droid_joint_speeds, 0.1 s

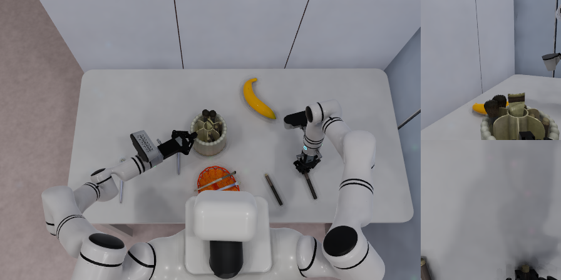R joints 59 91 -154 -32 97 73 -2, 308 -313 11, -27 -7 -96, 27 -96 0, 11. L joints -28 -92 155 50 157 -46 -208, 411 67 126, 53 -81 -25, -84 -55 0, 0. Camera -35 30 1269, 35 -1 -94, -3 -100 0

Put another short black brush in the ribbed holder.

[0.01, -0.05, 0.02, -0.09, -0.01, 0.03, 0.08, 1.00, 0.00, 0.00, 0.00, 0.00, 0.00, 0.00, 0.00, 1.00]
